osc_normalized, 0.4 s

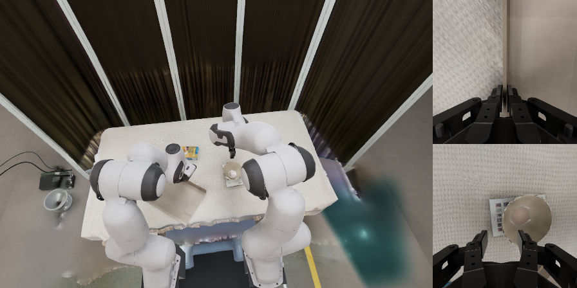R 495 -140 150, -17 -1 -98, -98 -4 17, 42. L 414 141 35, 0 0 -100, -84 55 0, 6. Camera -156 -42 1256, 54 -1 -84, -7 -100 -3

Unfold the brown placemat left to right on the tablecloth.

[0.000, 0.000, 0.000, 0.000, 0.000, 0.000, 0.01, -0.151, 0.094, 0.487, 0.000, 0.000, 0.000, 0.99]
